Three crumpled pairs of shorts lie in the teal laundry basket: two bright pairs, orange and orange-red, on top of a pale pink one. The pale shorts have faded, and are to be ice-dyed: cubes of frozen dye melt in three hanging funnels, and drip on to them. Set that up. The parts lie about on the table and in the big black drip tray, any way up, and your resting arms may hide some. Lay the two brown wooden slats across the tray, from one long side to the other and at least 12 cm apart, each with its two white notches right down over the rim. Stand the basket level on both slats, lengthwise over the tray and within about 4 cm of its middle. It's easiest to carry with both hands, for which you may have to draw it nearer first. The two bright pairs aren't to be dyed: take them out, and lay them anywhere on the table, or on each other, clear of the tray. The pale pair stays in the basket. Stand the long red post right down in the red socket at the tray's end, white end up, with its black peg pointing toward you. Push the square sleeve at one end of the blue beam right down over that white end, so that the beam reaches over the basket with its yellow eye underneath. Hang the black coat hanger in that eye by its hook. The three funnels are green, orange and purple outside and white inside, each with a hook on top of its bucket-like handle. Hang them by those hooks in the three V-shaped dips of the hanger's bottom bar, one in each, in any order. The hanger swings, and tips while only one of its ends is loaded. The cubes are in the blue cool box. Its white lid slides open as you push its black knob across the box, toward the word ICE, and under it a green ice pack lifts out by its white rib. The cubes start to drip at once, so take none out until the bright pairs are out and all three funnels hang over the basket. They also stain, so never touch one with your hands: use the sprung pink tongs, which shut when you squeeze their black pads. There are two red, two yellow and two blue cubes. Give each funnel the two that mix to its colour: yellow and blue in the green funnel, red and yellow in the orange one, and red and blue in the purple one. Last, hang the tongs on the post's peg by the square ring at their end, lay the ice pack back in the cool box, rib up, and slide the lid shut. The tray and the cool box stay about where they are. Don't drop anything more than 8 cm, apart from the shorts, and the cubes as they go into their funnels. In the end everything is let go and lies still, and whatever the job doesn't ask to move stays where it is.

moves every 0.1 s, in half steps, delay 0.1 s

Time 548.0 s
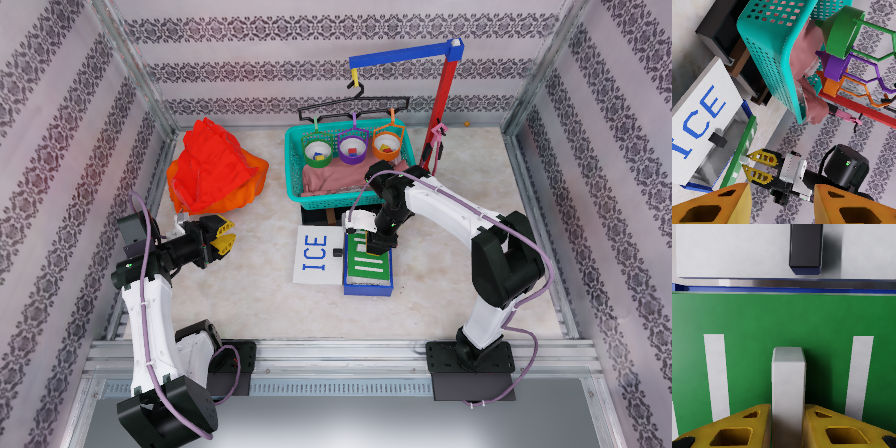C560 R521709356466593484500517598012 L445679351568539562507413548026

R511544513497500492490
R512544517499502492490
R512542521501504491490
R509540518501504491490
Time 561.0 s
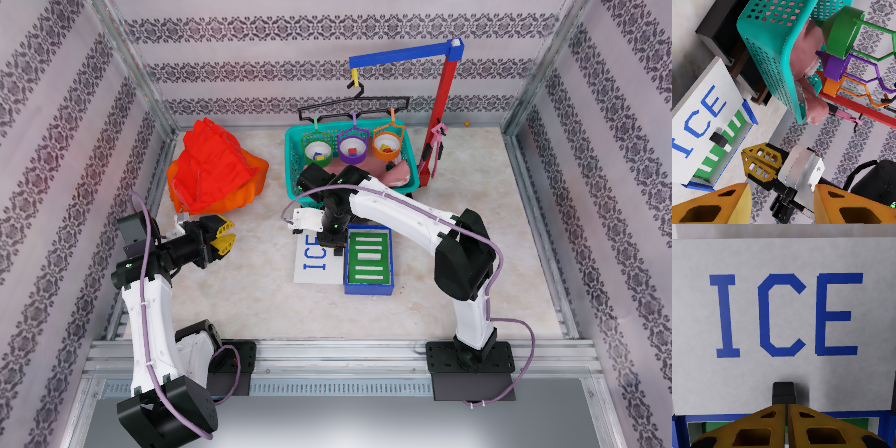C560 R494704356481598502504499600000 L445679351568539562507413548026

R463510505500498511500
R469510507500498511500
R473516503499496509500
R477524500498496507500
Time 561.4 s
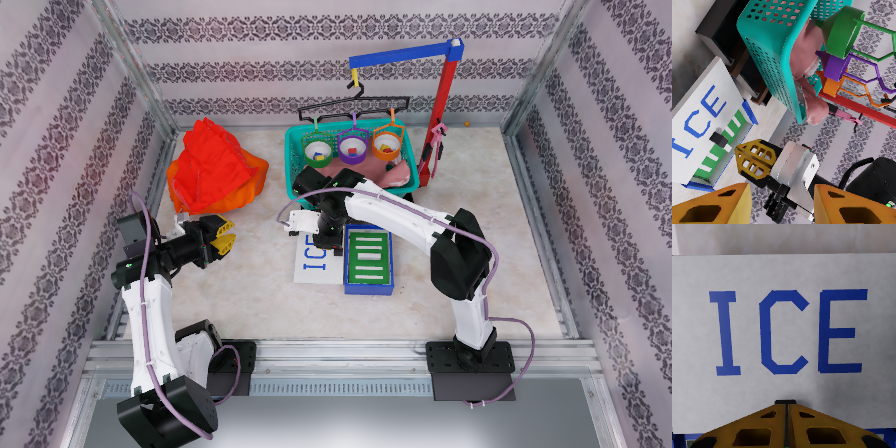C560 R492705357479598503505498600000 L445679351568539562507413548026

R480528497496496506500
R478526499496496506500
R478518499496496508500
R478514499496496506500
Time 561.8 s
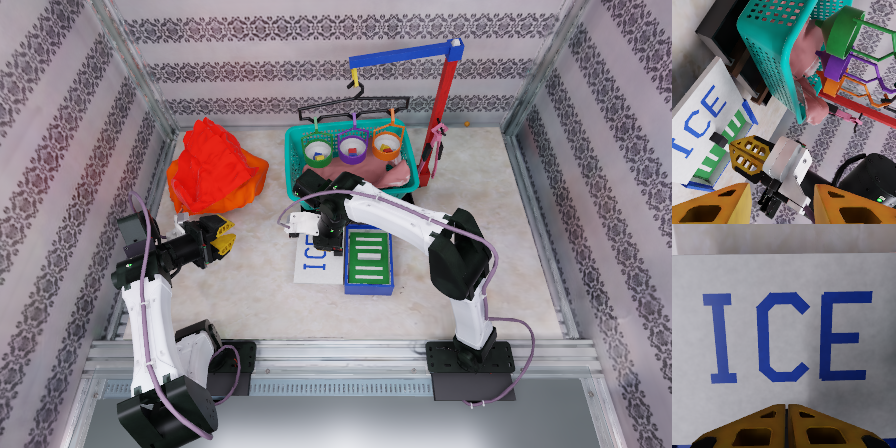C560 R492707357479598503505498600000 L445679351568539562507413548026

R480512497496496506500
R480508497496496506500
R480508497496496506500
R480508497496496506500
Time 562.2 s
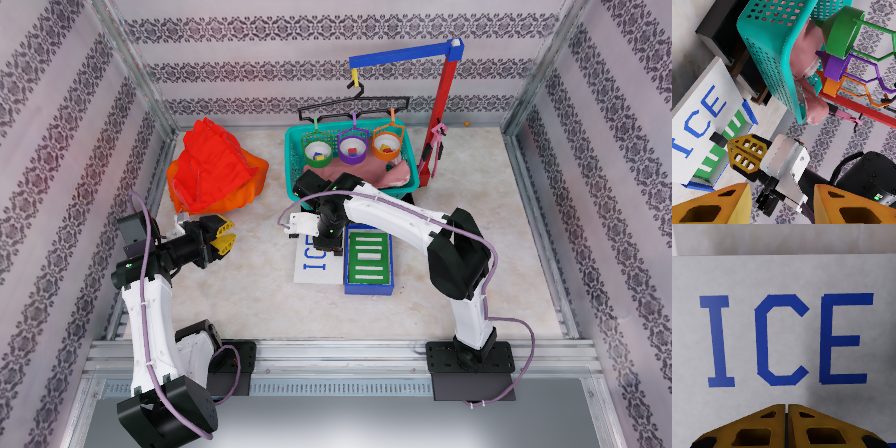C560 R492708357479598503505498600000 L445679351568539562507413548026

R482506496496496506500
R484500497498496505500
R489494500
R492492501
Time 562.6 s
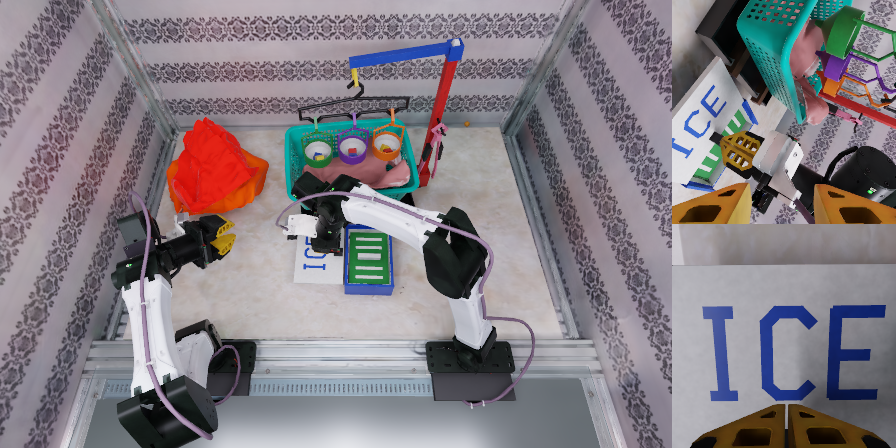C560 R490710357478597500504501600000 L445679351568539562507413548026

R495492504
R495492504
R497494503
hold
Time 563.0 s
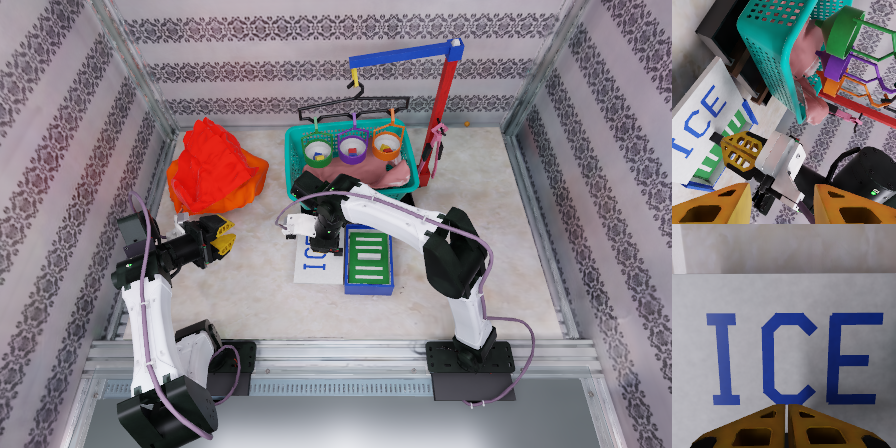C560 R489709357476597501504500600000 L445679351568539562507413548026

hold
hold
R498514507503498503500
R494528513506498506500
R507546508504496505500
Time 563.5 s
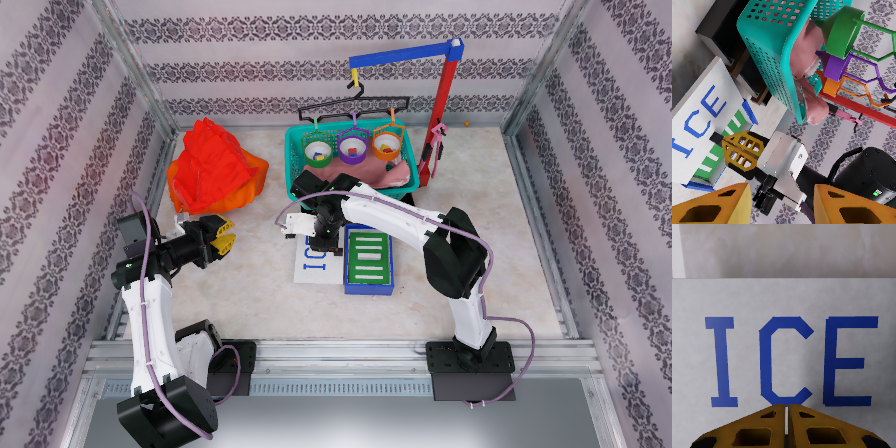C560 R488709357475597502503499600000 L445679351568539562507413548026

R527562499500496500500
R553548494
R569522497500500500500
R584494504
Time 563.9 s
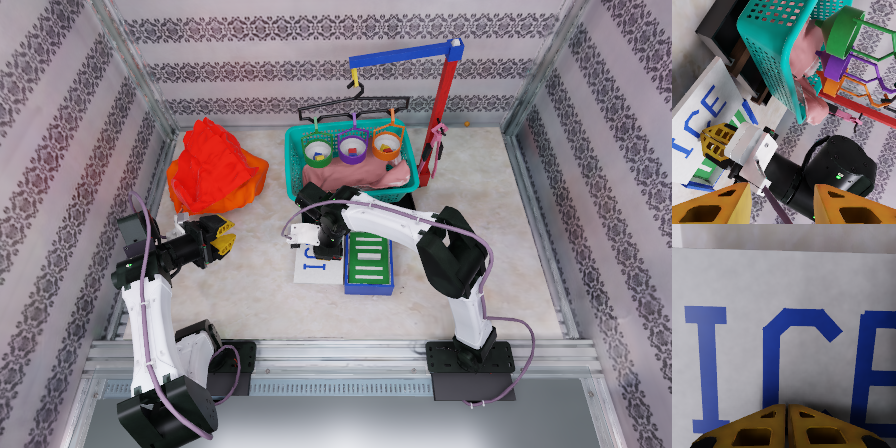C560 R491719356474597499500501600000 L445679351568539562507413548026

R605492503503504497500
R611496501502502495500
R611494497502502495500
R605494497502502495500
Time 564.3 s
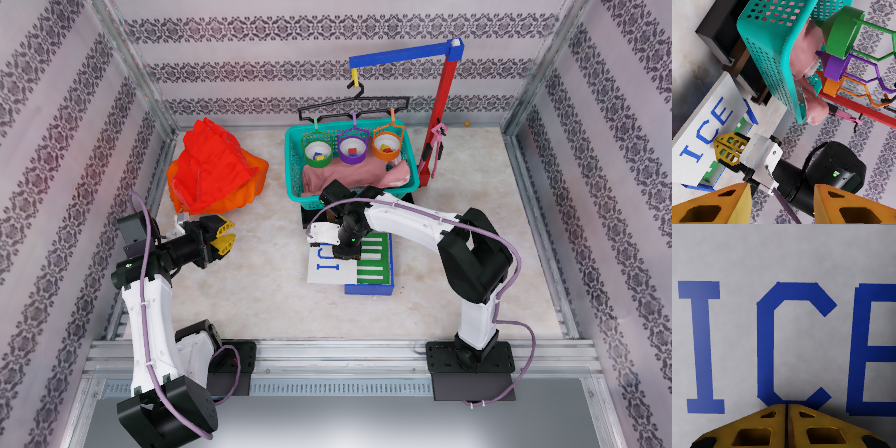C560 R505718356475597499502501600000 L445679351568539562507413548026

R596494496502502495500
R571494496
R561494493
R556494491
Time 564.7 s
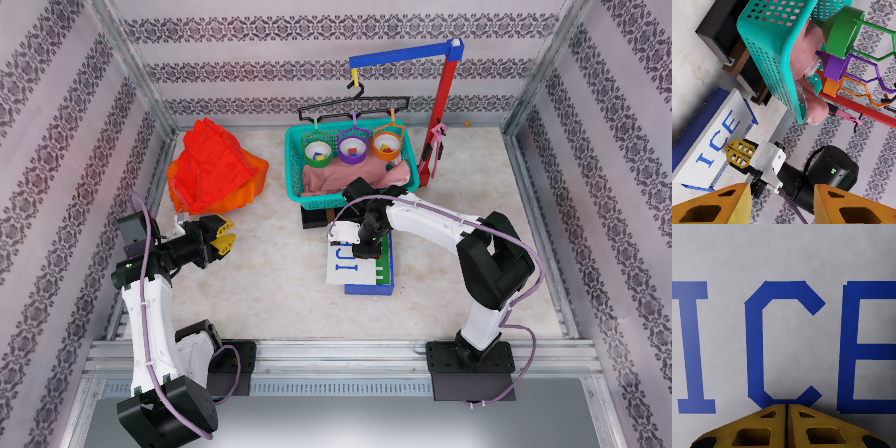C560 R514718357475597500503501600000 L445679351568539562507413548026

R549494489
R549494489
R547494490
R549494489
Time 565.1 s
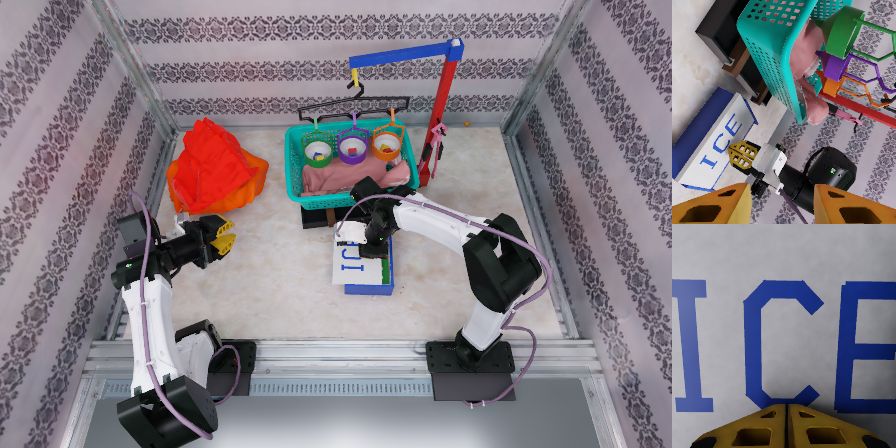C560 R518718357475597500502501600000 L445679351568539562507413548026

R543494489
R542494487
R541494485
R546494486
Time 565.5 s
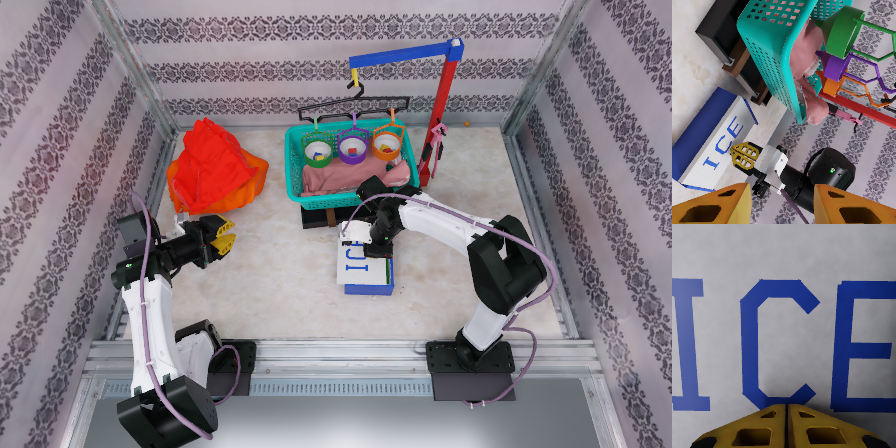C560 R521718357475597500502500600000 L445679351568539562507413548026

R546494486
R540494486
R533494486
R527494486
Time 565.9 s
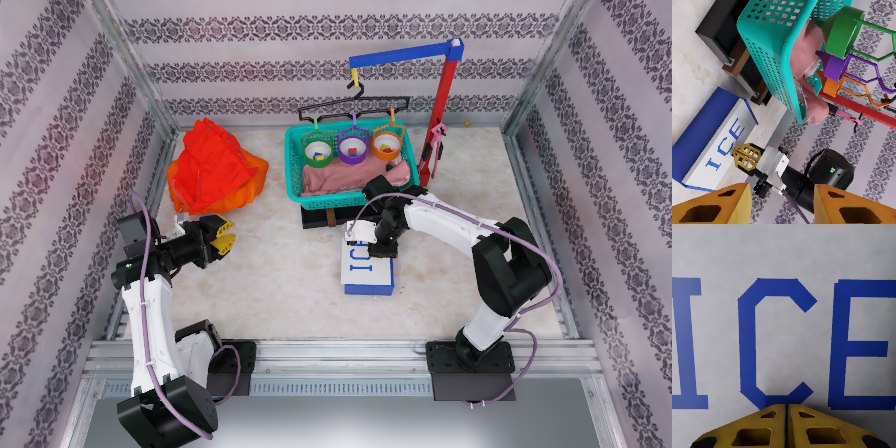C560 R523718357475597501502500600000 L445679351568539562507413548026

R527494486
R523496488
R518500490
R512504492
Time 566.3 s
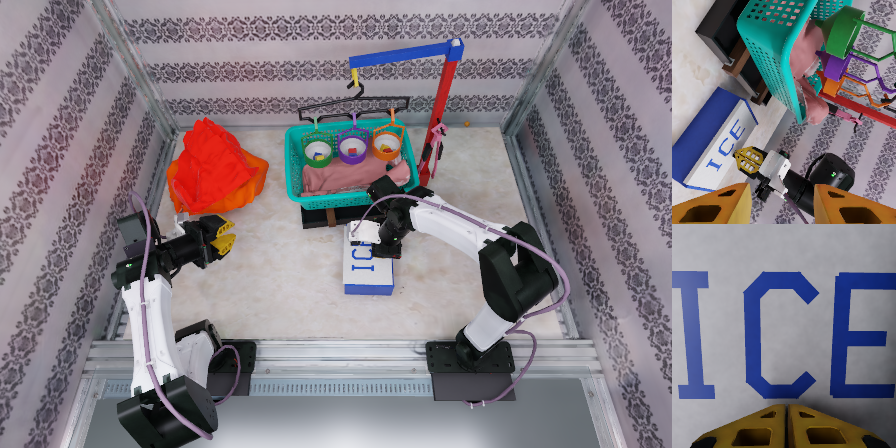C560 R525717357474597502503499600000 L445679351568539562507413548026

R510504492
R508504493
R508504493
R506504494
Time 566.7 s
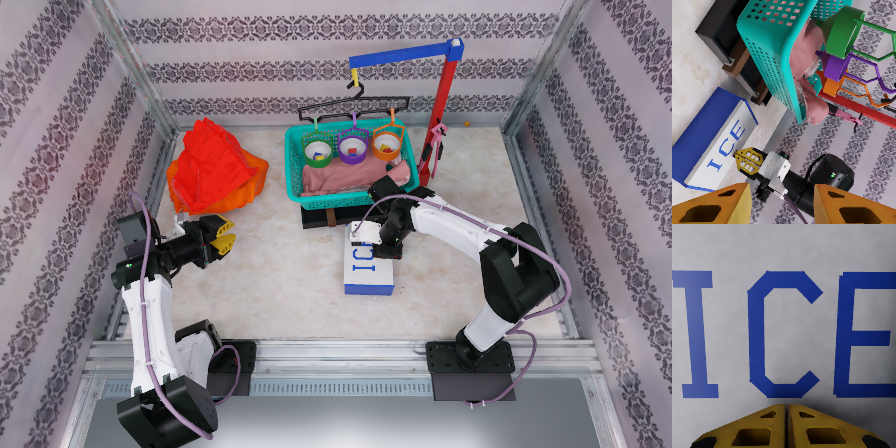C560 R526717356475597502503499600000 L445679351568539562507413548026

R505502496
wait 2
R502488489496504495500
R503474480490506491500
R495452479490506491500
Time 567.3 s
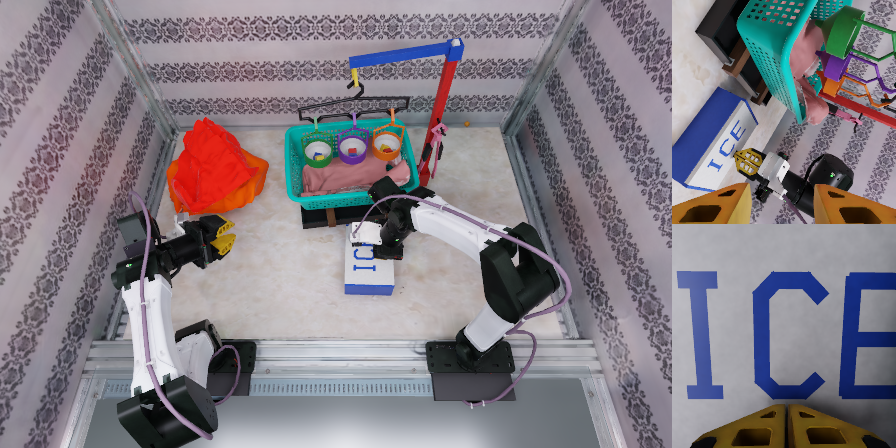C560 R527717355476597500503501600000 L445679351568539562507413548026

R486436484491508493500
R460430514504506505540
R441432542516506515540
R430440559525506523535
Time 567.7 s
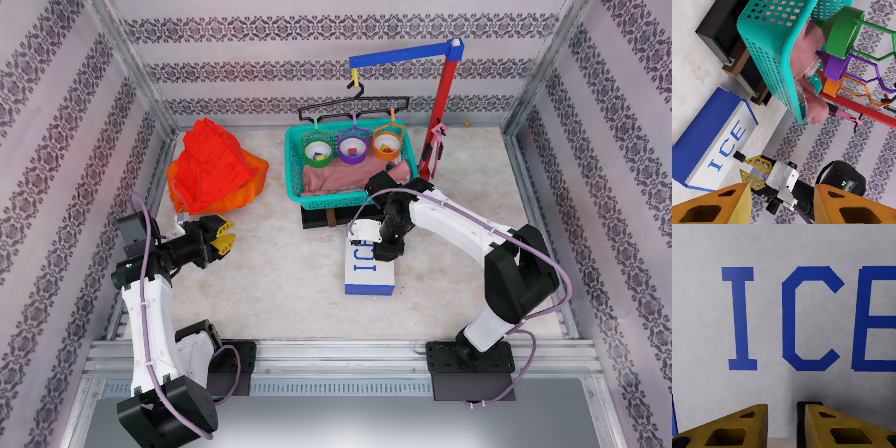C560 R526708354480598498504502600039 L445679351568539562507413548026

R461446546528514524511
R492448532530522525506
R509424518539528531500
R512402511544530535500
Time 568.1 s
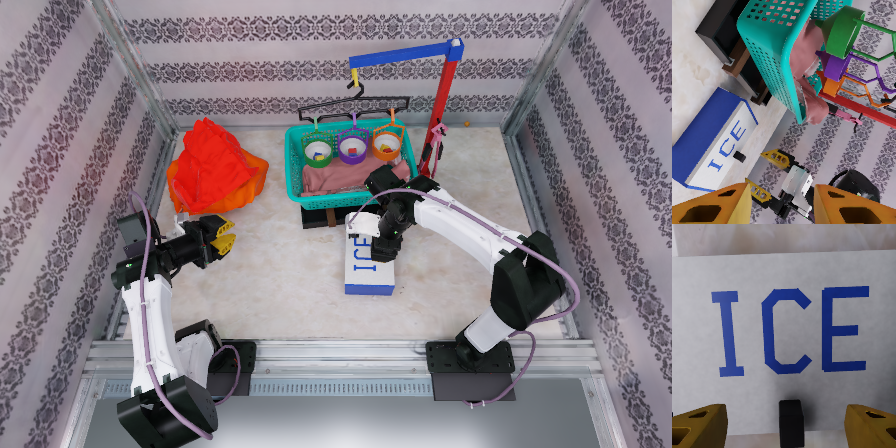C560 R527703354475596508510495599050 L445679351568539562507413548026

R507390513548528540500
R503392514547528543500
R505400515544528541500
R504402518545528543500
